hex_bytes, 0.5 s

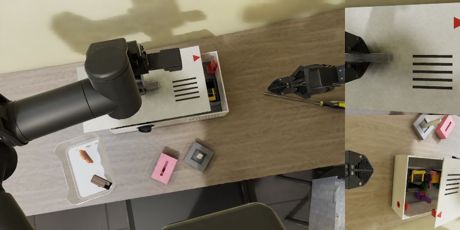R 291 840 226, -62 78 1, -16 -14 98, 0. L -90 823 220, 7 100 1, 16 0 -99, 14. Camera 990, 0 99 17, 100 0 0

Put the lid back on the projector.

800800800800800800FFF85E81183C80681C80FFFF
